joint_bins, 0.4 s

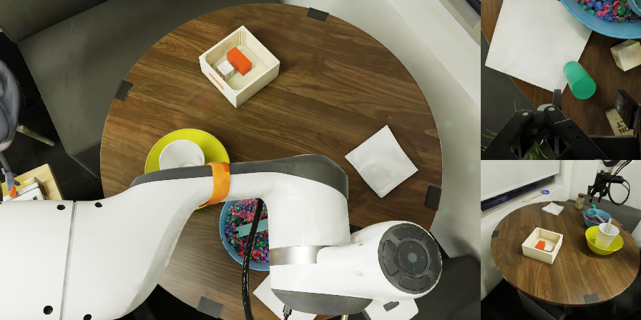R joints -21 21 -5 -91 3 113 18, 606 -280 90, 0 0 -100, 71 70 1, 59. Camera 442 -228 827, 14 27 -95, 89 -46 0

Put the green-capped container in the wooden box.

128 132 128 119 129 141 128 156
